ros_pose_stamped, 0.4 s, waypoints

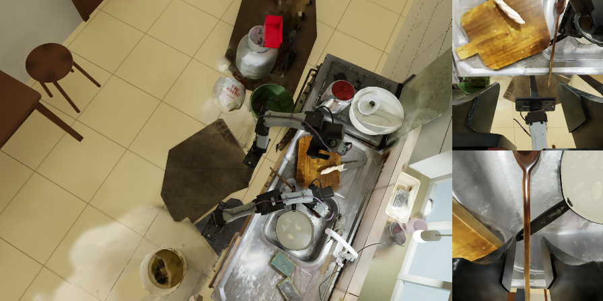R 363 122 26, 18 7 -98, -22 -97 -11, 37. L 270 271 355, 48 0 -88, 1 -100 0, 87. Camera 111 -330 1638, -16 28 -95, 87 49 0
right_pose: {position: {x: 0.3627, y: 0.1222, z: 0.0264}, orientation: {x: -0.989, y: 0.115, z: -0.086, w: 0.045}}
right_gripper: {position: 0.0369}
left_pose: {position: {x: 0.2701, y: 0.2712, z: 0.3552}, orientation: {x: -0.969, y: -0.004, z: -0.247, w: 0.001}}
left_gripper: {position: 0.0870}

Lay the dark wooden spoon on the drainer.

right_pose: {position: {x: 0.3624, y: 0.1315, z: -0.0456}, orientation: {x: -0.984, y: 0.131, z: -0.090, w: 0.084}}
right_gripper: {position: 0.0358}
left_pose: {position: {x: 0.2699, y: 0.2711, z: 0.3553}, orientation: {x: -0.969, y: -0.005, z: -0.247, w: 0.001}}
